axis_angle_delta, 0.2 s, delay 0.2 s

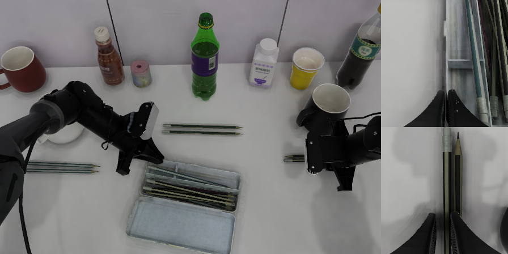R 369 -279 16, 30 16 -94, 95 -1 31, 12. L 372 81 28, -15 -65 -75, -98 21 2, 2. Camera 5 1 713, 55 1 -84, 0 -100 -1

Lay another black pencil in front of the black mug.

right position: -1.2 2.3 3.0; rotation: -0.38 0.81 0.45 0.3; gripper: 1.1
left position: 0.0 0.0 0.0; gripper: 0.0
